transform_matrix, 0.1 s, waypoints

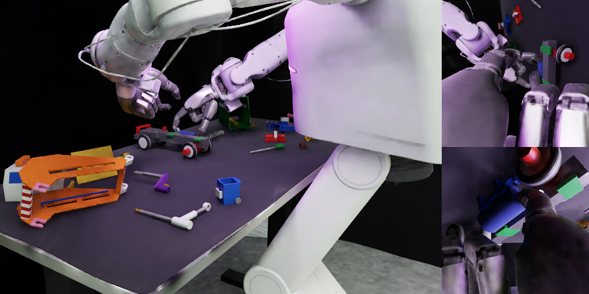R 533 -40 51, 2 35 -94, -100 1 -2, 56, tips -45 -62 203, -44 -130 201, -18 -75 99, 1 -78 91, 19 -87 80. L 433 157 182, -39 -81 -45, 74 1 -67, 28, tips -43 77 197, -42 113 197, -17 75 101, 3 76 93, 21 82 84. Camera -227 922 338, 54 -80 -26, -83 -56 0
right matrix: 0.000 -1.000 0.017 0.533 -0.937 0.006 0.350 -0.040 -0.350 -0.016 -0.936 0.051; gripper: 0.056; thumb: -0.045 -0.062 0.203; index: -0.044 -0.130 0.201; middle: -0.018 -0.075 0.099; ring: 0.001 -0.078 0.091; little: 0.019 -0.087 0.080
left matrix: -0.549 0.740 -0.390 0.433 0.591 0.014 -0.806 0.157 -0.591 -0.673 -0.445 0.182; gripper: 0.028; thumb: -0.043 0.077 0.197; index: -0.042 0.113 0.197; middle: -0.017 0.075 0.101; ring: 0.003 0.076 0.093; little: 0.021 0.082 0.084

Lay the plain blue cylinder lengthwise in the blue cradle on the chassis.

right matrix: 0.004 -1.000 0.019 0.533 -0.937 0.003 0.349 -0.039 -0.349 -0.020 -0.937 0.046; gripper: 0.014; index: -0.043 -0.129 0.201
left matrix: -0.548 0.743 -0.386 0.433 0.592 0.018 -0.806 0.158 -0.591 -0.670 -0.450 0.182; gripper: 0.030; thumb: -0.043 0.078 0.196; index: -0.041 0.112 0.196
